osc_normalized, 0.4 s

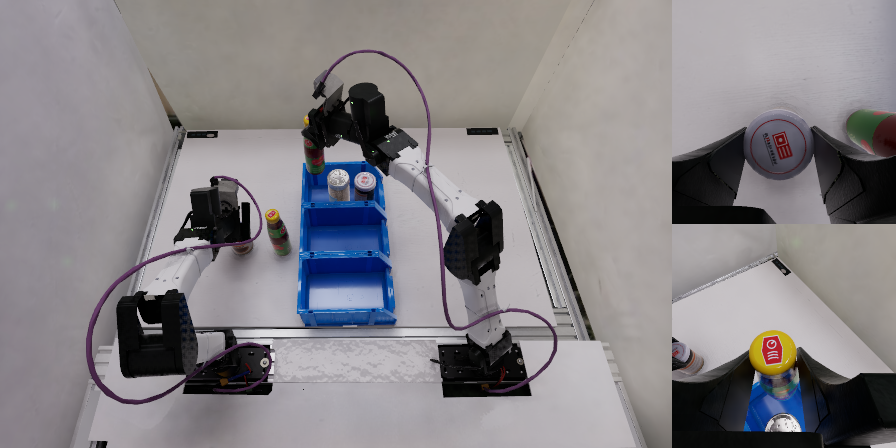R 487 98 308, 57 80 -20, 82 -58 1, 39. L 332 311 90, 70 -5 -71, -7 -100 1, 62. Camera -167 20 950, 51 2 -86, 0 -100 -3

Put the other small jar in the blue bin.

[-0.004, -0.003, -0.215, 0.017, 0.031, -0.002, 1.00, 0.008, 0.001, 0.043, 0.001, -0.003, 0.000, 0.50]
